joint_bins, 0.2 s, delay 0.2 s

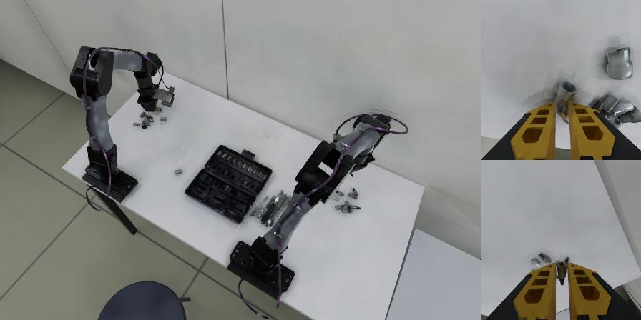R joints -14 126 107 -69 0 -66, 421 -416 81, 3 -1 -100, 79 -61 3, 11. L joints 13 114 72 -50 0 77, 332 387 12, -3 -1 -100, -90 -44 3, 12. Camera -239 -376 1035, 45 27 -85, 51 -86 0

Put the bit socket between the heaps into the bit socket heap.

128 131 117 142 128 128 0 128 128 127 128 128 128 0
